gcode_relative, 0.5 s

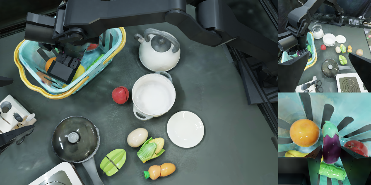R 254 32 49, 28 19 -94, 71 -70 7, 30. L 56 124 309, 12 -76 -63, -99 -16 1, 86. Camera -115 -21 707, 29 -11 -95, -36 -93 0

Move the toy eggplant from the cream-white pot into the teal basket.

T1 G91 G1 X-0.6 Y-0.5 Z-6.4 A-0.2 B-0.1 C0.0 S23.9
